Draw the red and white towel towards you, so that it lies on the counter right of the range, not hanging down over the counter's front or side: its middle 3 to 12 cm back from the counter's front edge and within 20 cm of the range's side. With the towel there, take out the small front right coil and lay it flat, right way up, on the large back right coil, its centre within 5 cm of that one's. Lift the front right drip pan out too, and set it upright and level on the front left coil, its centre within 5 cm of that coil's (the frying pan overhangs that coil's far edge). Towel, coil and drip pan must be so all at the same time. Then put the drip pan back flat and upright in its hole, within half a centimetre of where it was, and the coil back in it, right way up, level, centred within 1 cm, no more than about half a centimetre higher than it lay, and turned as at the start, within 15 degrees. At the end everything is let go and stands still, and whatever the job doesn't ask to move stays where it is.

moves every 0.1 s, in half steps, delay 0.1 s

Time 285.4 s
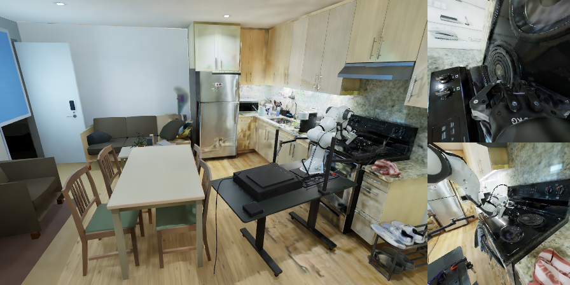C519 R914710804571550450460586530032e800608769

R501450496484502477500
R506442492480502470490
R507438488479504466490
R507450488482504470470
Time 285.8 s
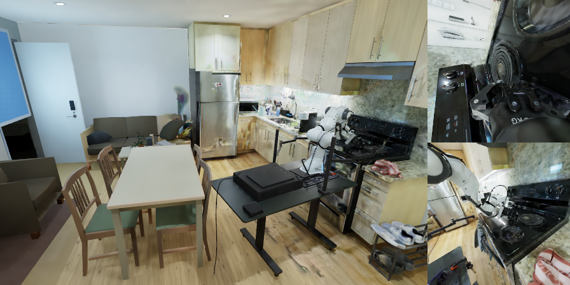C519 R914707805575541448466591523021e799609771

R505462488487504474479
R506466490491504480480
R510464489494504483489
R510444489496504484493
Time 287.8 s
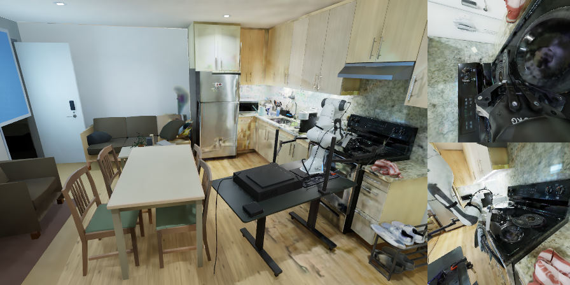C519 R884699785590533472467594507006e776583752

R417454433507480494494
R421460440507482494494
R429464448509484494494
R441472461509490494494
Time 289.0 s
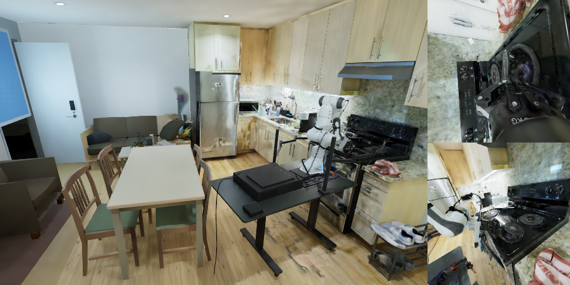C519 R867702776592536483464593505006e766578743

R486494493504500491494
R488494493504500493494
R488492493504498493494
R488492493504498493494
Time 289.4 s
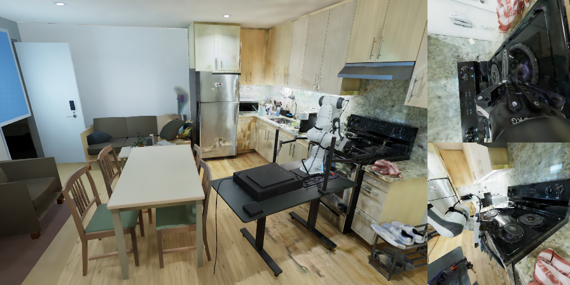C519 R867702776592535483465593505006e766578743

R488492493504498493494
R490492494505500495494
R490490494503500495494
R493490496
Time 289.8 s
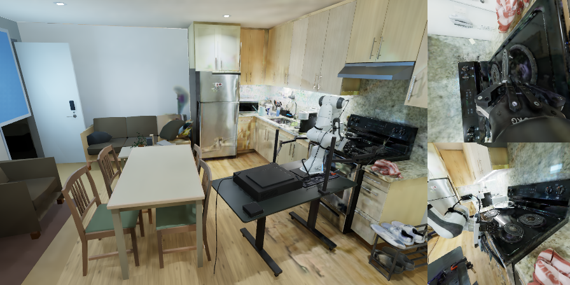C519 R866702776593534484466594506006e766578743

R495490497
R498490499
R501488498
R502488500
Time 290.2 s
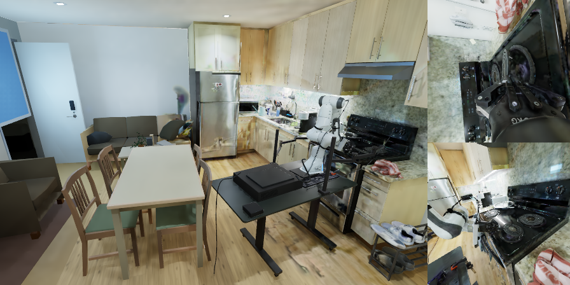C519 R865702775593534484467594506006e766578743

R504488501
R506490500
R506490500
R506492500
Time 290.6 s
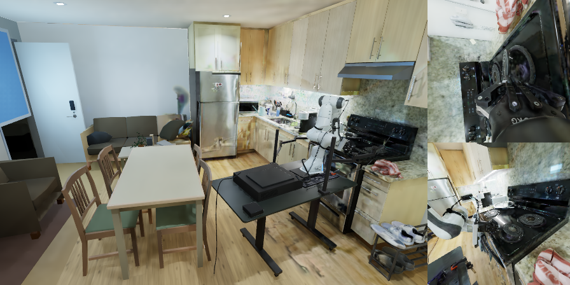C519 R865702775593534484467594507006e765578743

R504494501
R504498499
hold
hold
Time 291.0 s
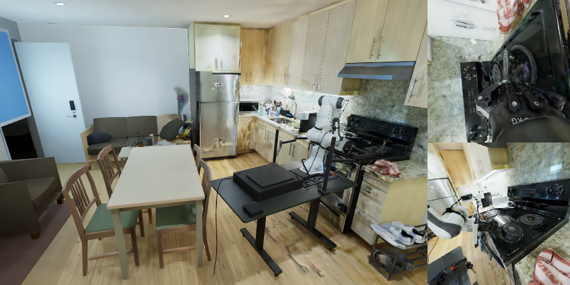C519 R865701775593533484468594507006e765577742

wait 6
R499506502
R495510503
R491514504
R489518507
R489524507
R489528507
R489528507
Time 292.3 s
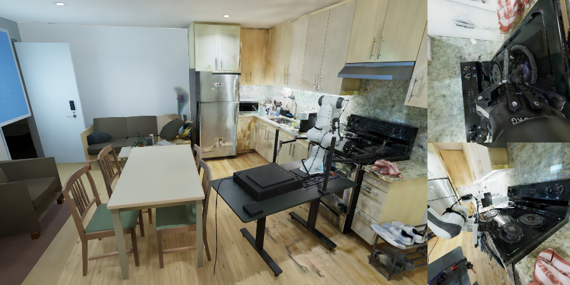C519 R865701775593533484468594506006e765577743

R489528507
R489526507
R489526505
R491524504
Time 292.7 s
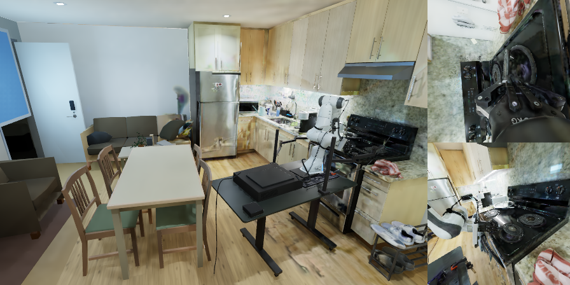C519 R865702775593532484468595505006e766578744

R493520504
R495514503
R497508503
R499506502
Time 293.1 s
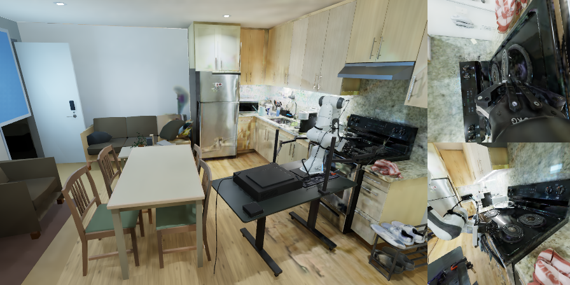C519 R864704776593532484468595506006e767578745

hold
hold
hold
hold
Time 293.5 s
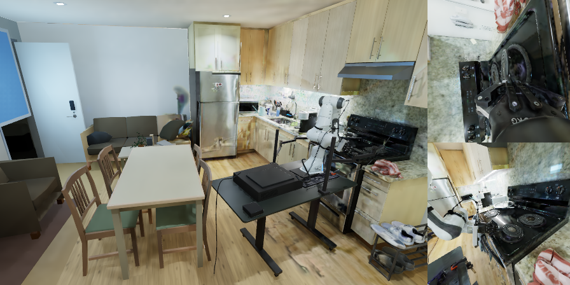C519 R864704776593533484468595506006e767579745

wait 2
R498506500501500506494
R496510501502500510494
R494516500503500514494
R492518500503500518494
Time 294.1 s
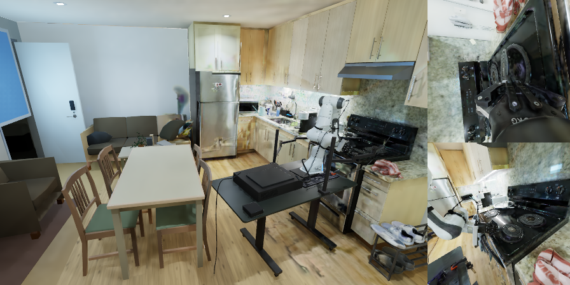C519 R864705777593534484466594507007e767579745

R491520496503500520493
R492518494501500520493
R493512489500500516493
R495508489499500513493
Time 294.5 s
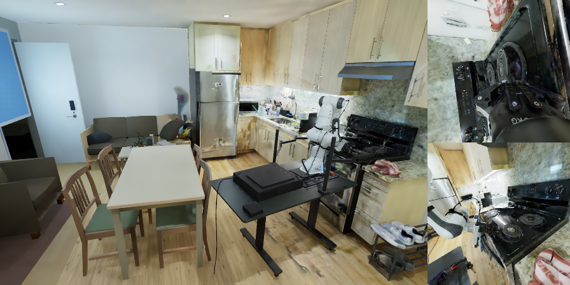C519 R863708778590541485460591509008e767578745

R495506487498498509493
R495504487498498509493
R495504487498498507493
R495504487498498507493
